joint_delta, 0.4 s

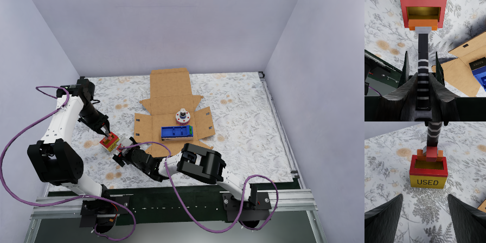R joints 73 132 72 55 19 -1, 233 256 75, 59 80 -8, 81 -59 5, 66. L joints 4 95 88 -83 0 -49, 273 298 162, 2 0 -100, 80 -61 1, 15. Camera -144 -28 913, 53 -1 -85, -3 -100 -1

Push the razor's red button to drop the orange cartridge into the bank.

R500493519526517510499 L500500500500500500485
